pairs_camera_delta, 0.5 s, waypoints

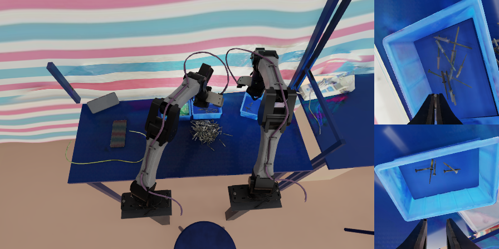R 324 -132 1040, 15 50 85, 53 -77 36, 17. L 95 -107 1082, 30 28 91, -26 94 -20, 2. Camera 973, -2 -48 -88

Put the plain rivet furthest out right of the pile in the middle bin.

R: position x=+0 y=+0 z=+0 grip=+1 | L: position x=+11 y=+20 z=+30 rotation rx=-1.8 ry=+0.8 rz=-0.7 grip=+12
